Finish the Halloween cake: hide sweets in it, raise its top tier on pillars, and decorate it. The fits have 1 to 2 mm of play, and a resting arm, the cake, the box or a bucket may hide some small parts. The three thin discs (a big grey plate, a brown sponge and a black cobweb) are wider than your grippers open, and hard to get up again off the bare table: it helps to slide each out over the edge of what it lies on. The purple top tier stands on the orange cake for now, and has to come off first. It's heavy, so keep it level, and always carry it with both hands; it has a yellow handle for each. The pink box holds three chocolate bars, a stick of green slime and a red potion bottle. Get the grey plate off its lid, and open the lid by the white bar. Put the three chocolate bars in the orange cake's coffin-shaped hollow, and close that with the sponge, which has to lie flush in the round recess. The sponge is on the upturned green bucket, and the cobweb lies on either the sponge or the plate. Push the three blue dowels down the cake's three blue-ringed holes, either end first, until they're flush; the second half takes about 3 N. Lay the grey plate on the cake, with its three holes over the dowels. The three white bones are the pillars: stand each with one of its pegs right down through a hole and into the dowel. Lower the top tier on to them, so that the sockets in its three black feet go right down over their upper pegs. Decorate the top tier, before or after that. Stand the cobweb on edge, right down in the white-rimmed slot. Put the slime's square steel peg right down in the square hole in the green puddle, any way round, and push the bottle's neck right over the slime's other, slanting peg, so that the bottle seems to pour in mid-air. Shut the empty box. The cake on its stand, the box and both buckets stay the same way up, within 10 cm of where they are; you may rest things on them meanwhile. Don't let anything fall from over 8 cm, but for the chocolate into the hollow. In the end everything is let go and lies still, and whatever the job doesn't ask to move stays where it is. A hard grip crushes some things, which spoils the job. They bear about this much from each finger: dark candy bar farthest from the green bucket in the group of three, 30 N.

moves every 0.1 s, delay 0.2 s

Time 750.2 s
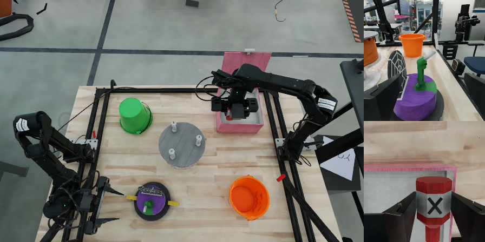C564 R549691350497600497400497504036 L445689256599511490490500400074

R471470477516506513490
R470464472515507517490
R471459467514508521490
R474455463511509524490
R478453460506509526490
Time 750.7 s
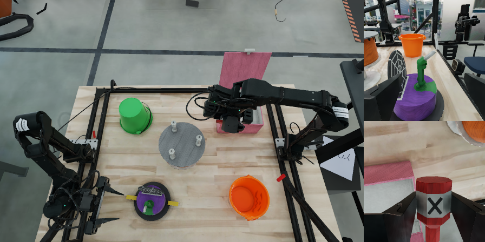C564 R535675337474593525405471510036 L445689256599511490490500400074

R484452458502508527490
R489452459499507527490
R495455462496506525490
R499460466494505523490
R501467473494504519490
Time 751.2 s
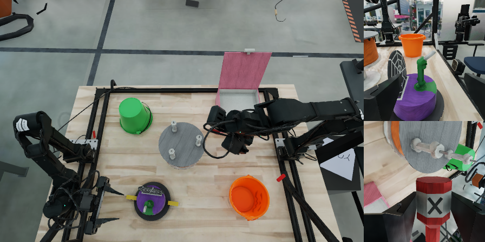C564 R529652316440573534429433520036 L445689256599511490490500400074

R502475481494503514490
R502485489496502508490
R501493496498501503490
hold
hold
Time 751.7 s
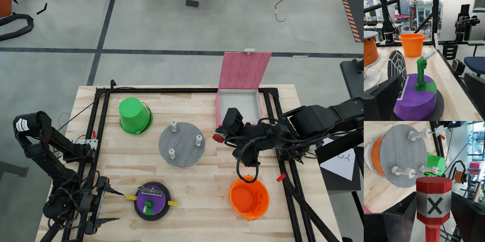C564 R530641308428562532445421529036 L445689256599511490490500400074

hold
hold
R496500496499499501490
R484501488496498502490
R469504477492496503490
R454506464489494504490
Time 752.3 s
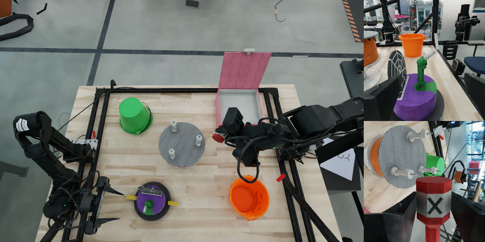C564 R527641306427561530446421530036 L445689256599511490490500400074

R443510454485493505490
R436514445483491505490
R432519439481490505490
R431523435480489505490
R434528434480488504490
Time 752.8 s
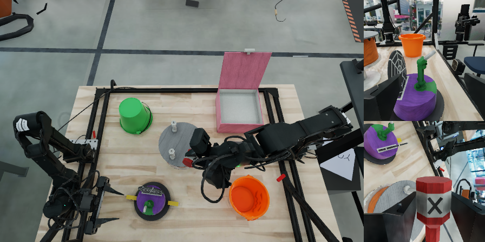C564 R499648283420560505447426542036 L445689256599511490490500400074

R440532435481488504490
R448536437482488503490
R458536443483488503490
R467534451486489502490
R475530460489491502490
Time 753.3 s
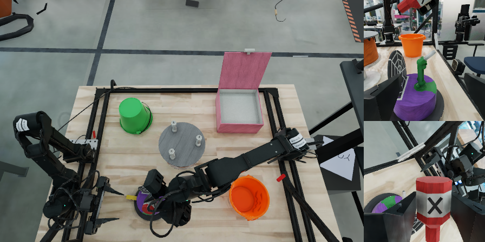C564 R470667252419551470441439554036 L445689256599511490490500400074

R483523471492493501490
R491514483494496501490
R497505493497498500490
hold
hold
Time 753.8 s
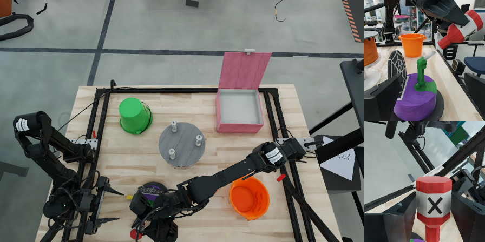C564 R463677239423545455437445555036 L445689256599511490490500400074

hold
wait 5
R501501502500499500490
R502503501501497500490
R503503502501496501490
R503502501501496501490
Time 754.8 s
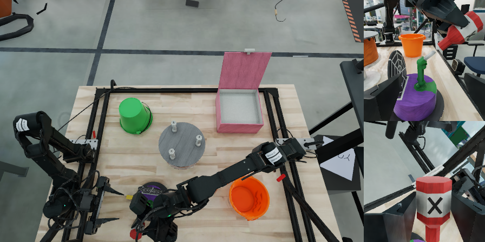C564 R463678240423545455436446554036 L445689256599511490490500400074

R502505503
R502503503500498500490
R501504504
R500503505
R501504504
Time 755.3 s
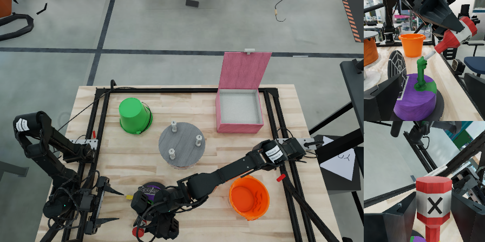C564 R464680241425546452434445551036 L445689256599511490490500400074

R501503504
R501504503
R500502503
R500502503
R501502502
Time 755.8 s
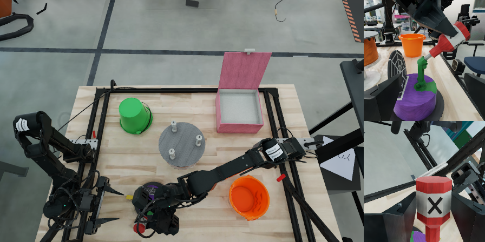C564 R464682243425545452434445551036 L445689256599511490490500400074

R500503503
R500502503
R501503503
R500501503
R501501501
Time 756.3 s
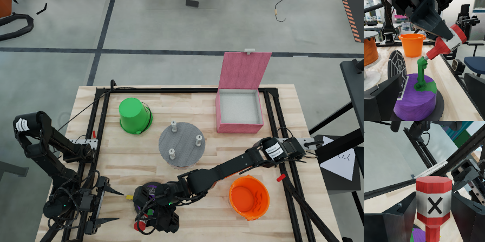C564 R464683245425545452434445551036 L445689256599511490490500400075

R500501503
R501502503
R501504503
R500502503
R500502503
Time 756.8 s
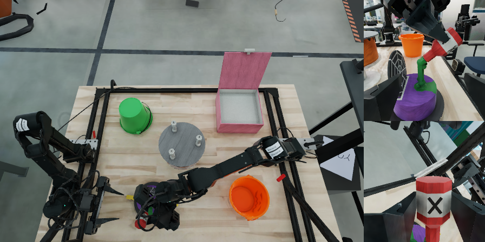C564 R464684246425545452434445551036 L445689256599511490490500400075

R500502501
hold
hold
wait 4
R500500500500500500525 L498505502501500503471
R500500500500500500525 L496511505501501506470
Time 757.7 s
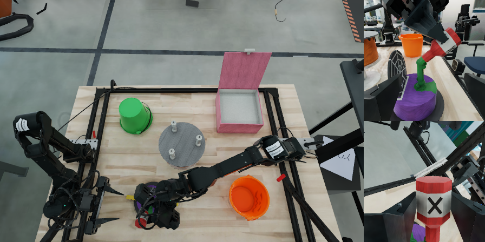C564 R464684247425545451434445551036 L445689256599511490490500400075

R500500501500500500522 L495515506501501508481
R501499498500500500505 L495514506501501509500
L497509504501501506500
R504497502 L498510504501500506500
R507494505 L497512504501501506500
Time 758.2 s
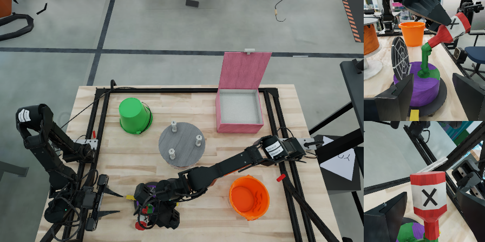C564 R464685247425545451433445551059 L443695259597523490489501401046

R509494506 L496514505500501508500
R509496507 L497515505500501508500
R508497506 L498513505501501507500
R509497505499501500500 L496513505501501507500
R510496506498503499500 L495513506501501508500
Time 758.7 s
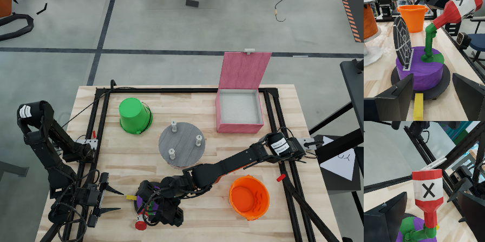C564 R468682250425545452434445551059 L442701261593535489488500401046

R510498506498503499500 L496514506501501508500
R509496507498504499500 L496514505501501508500
R508498504499503499500 L496512504501501507500
R507501503498505498486 L497511504500501507500
R507504503497506498486 L497513505500501507500
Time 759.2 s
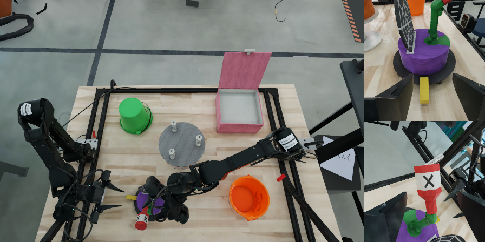C564 R473681253423545454436447556059 L440707264587547489487501401046

R507506502496507498490 L497514505501501507500
R507505502496507498500 L497515506501500508500
R506505502496507498500 L497514505501500507500
R508507502495508497500 L498508503501501504500
R509509503494510497500 L499503501
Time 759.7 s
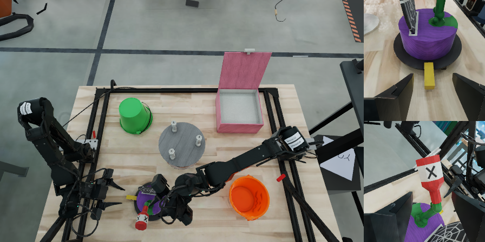C564 R476683254420545460441453566046 L438714267581558489487500401046

R510511503494511496500
R507508502496507498500
R506508502496507498500
R507510503495509497500
R509511502494511496500
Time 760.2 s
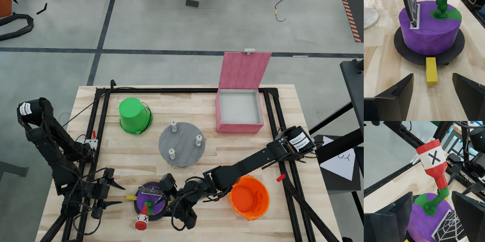C564 R480687256416545469450460577046 L438714267580559489486500401046

R506507501496508498500
R506509501496508498500
R507511501495510497500
R508513502494511497500
R505508502496507498500
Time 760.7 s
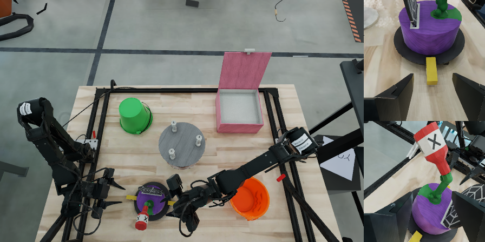C564 R484692257414547479462470588046 L438714267580559489486500401046

R504509502496507498500
R505513502495510497500
R506515502493512496500
R504511502496508497500
R503510502496507498500
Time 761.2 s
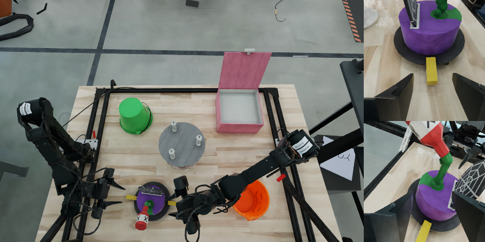C564 R487697257414549489476479595046 L438714267580559489486500401046

R504512502495508498500
R504514503495510497500
R503511503496508497500
R502510502496507498500
R502509502496506498500
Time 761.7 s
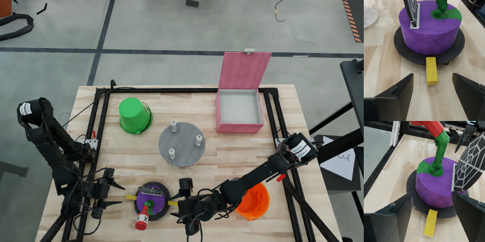C564 R489702258415552498489486598046 L438714267580559489486500401046

R502509503497506498500
R501508502497506498500
R501508502497506499500
R501507502497505499500
R501505501498503499500
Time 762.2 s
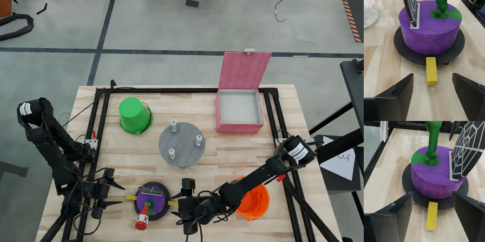C564 R490707260416555503499492600046 L438714267580559489486500401046

R501504500499502499500
R501504501499503499500
R501504501498503499500
R501505501498503499500
R501505501498503499500
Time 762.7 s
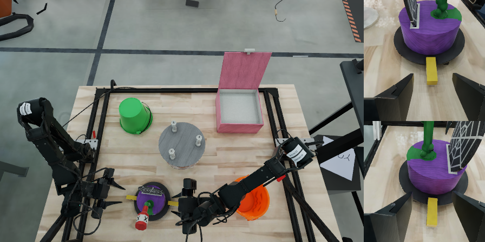C564 R491709260417556506504495600046 L438714267580559489486500401046

R500505501498503499500
R500505501499503499500
R500504500499503499500
R501504501498503499500
R501504500498503499500
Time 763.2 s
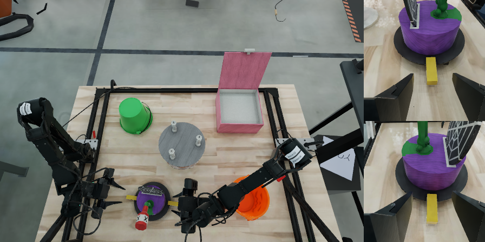C564 R491711261419557509509497600046 L438714267580559489486500401046

R501505501498503499500
R501505501499503499500
hold
hold
hold
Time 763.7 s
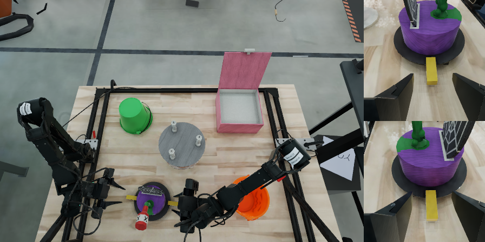C564 R491713262420559511514500599046 L438714267580559489486500401046

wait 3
R500505499500500500494 L502504499500500500494
R500511500500500500494 L505507499500500500494
R500512500 L506509499
R500511500 L506509499
R500510500 L506507499
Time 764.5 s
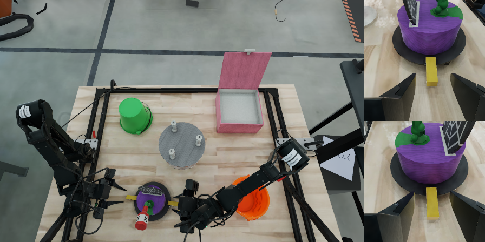C564 R491716261420559511514500599040 L440717267580559489486500401041

R500509500 L505506500
R501508500 L504505500
R500507501 L503505499
R499507501 L503504499
R498506501 L502504500
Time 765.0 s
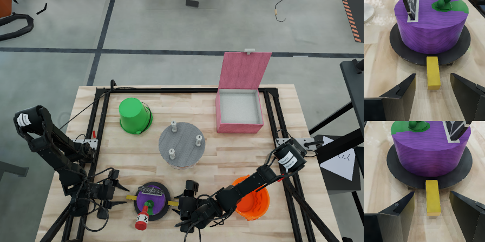C564 R491721261420559511514500599040 L442720267580559489486500401040

R498505501 L502503500
R499505500 L502502499
R499504500 L502502499
R499504500 L502503500
R499503500 L502502499
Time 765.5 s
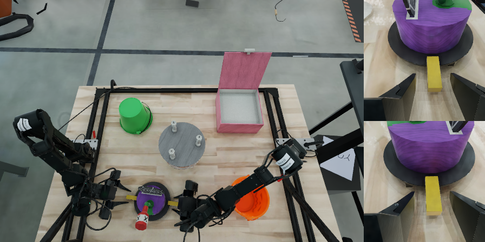C564 R491723262420559512514500599040 L443721267580559489486500401040

R499502500 L502502499
L502503499
L503503499
L503504500
L503504500
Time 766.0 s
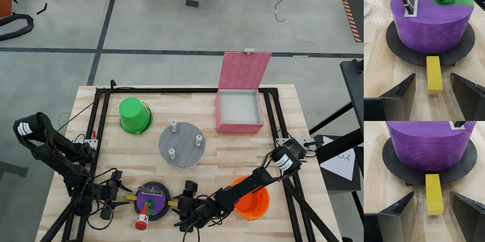C564 R491724262420559512514500599040 L444723266580559489486500401040

L502503499
R500500501500499500460 L501502500500500500460
R500499500500499500460 L501500500500499500460
R501501500500500500473 L500500499500500500473
R500500500500500500485 L500500499500500500485
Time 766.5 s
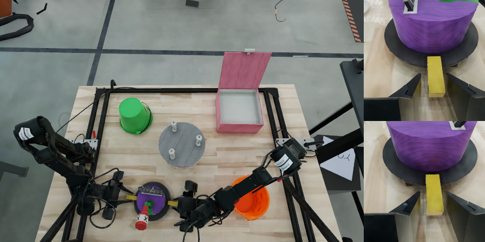C564 R491724262420559511513500599016 L445724266580559489486500401016

R500500500500500500485 L500500500500500500485
R500501500500500500485 L500500500500500500485
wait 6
R500494500 L500494500
R501488501 L500488500
R500486500 L500487500
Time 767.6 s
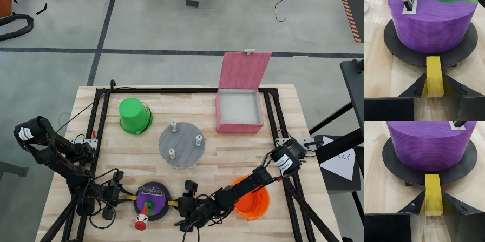C564 R491724262420559511514500599016 L445724266580559489486500401016

R501486500 L501486499499499500490
R501485501500499500490 L501486499
R502484501 L501484498499498499490
R502484501500498500490 L501484499
R501483501 L501484498499498500490
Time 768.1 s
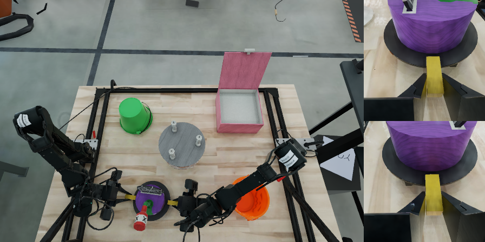C564 R491717262420559510512499599016 L445717266580559490487500401016

R501486501500498501490 L501486499
R501487501 L501486498500498500490
R502486502500498500490 L501485499
R501483502 L502484499500498500490
R502484502500498500490 L501484498499498500490
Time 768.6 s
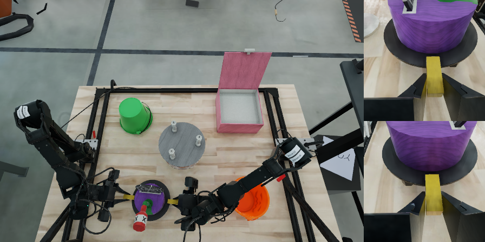C564 R491710263419559508509499600016 L446710265580559493490500400016

R501483502 L501484498499497499490
R501484503500498500490 L501485499
R501485502500497500490 L501484499500498500490
R501484503 L501484499
R501485503500498500490 L501484499499498500490
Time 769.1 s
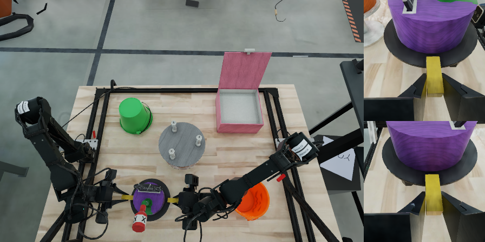C564 R492703264420559505506499600016 L446703265580559495494500400016

R502484502 L502484499
R501483502500498501490 L501484499499498499490
R501484503500498501490 L501485500500497500490
R501484504500498500490 L501485499
R502484503500498500490 L502485500500498500490
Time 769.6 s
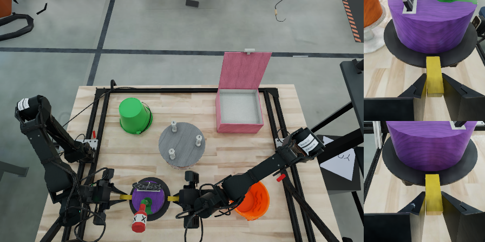C564 R492696265419559502502499600016 L447695264581559498497500400016

R501483503499498501490 L502485500500498499490
R501484504500498501490 L501485500499497500490
R502485504500498500490 L501484500
R502484504500498500490 L502484501499498499490
R502484504500498500490 L502485501500498499490
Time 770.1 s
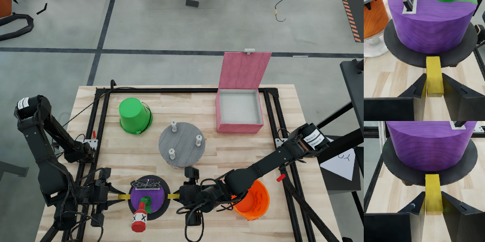C564 R493689266419559499499499600016 L447688264580559501501500400016

R501484505500498501490 L502484500500497500490
R501482504499498501490 L502484500
R502483505500498501490 L502485501500498500490
R502484506500497500490 L502485502499497499490
R502485506 L502486503499497500490
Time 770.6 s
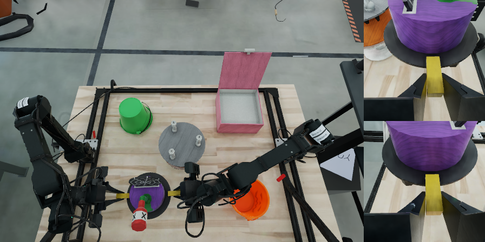C564 R494682268420559496495499600016 L448681264580559504505500400016

R502484507499498501490 L502486502500498500490
R502484506500498501490 L503485502500498500490
R502485507500497501490 L503485502499497499490
R502484506 L503485503500497499490
R501490504 L502490501
